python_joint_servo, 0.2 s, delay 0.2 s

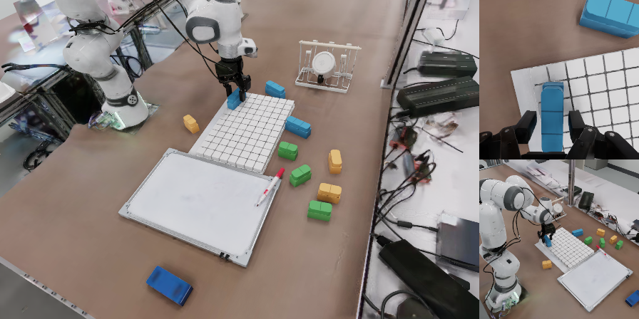R joints 11 6 12 -143 -2 147 -55, 430 183 65, -2 0 -100, 99 -17 -2, 45. Camera 879 -602 722, -34 56 -76, 91 41 -11
arm.servo_j([0.188, 0.098, 0.209, -2.488, -0.037, 2.560, -0.958])
arm.gripper.move(0.045)

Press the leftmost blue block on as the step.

arm.servo_j([0.188, 0.070, 0.209, -2.503, -0.033, 2.561, -0.952])
arm.gripper.move(0.000)
